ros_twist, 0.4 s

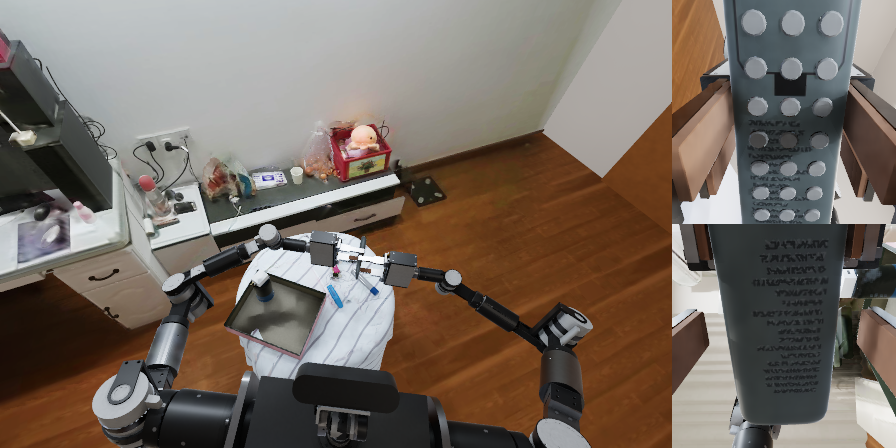R 492 -34 254, 6 100 0, 0 0 -100, 62. L 527 -25 254, -6 -100 0, 0 0 100, 42. Camera -72 18 1165, 62 4 -78, 10 -99 3

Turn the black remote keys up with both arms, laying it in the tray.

right_twist: {linear: {x: -0.003, y: -0.025, z: 0.001}, angular: {x: 0.00, y: 0.00, z: 0.00}}
right_gripper: {position: 0.062}
left_twist: {linear: {x: 0.002, y: 0.025, z: 0.001}, angular: {x: 0.00, y: 0.00, z: 0.00}}
left_gripper: {position: 0.000}
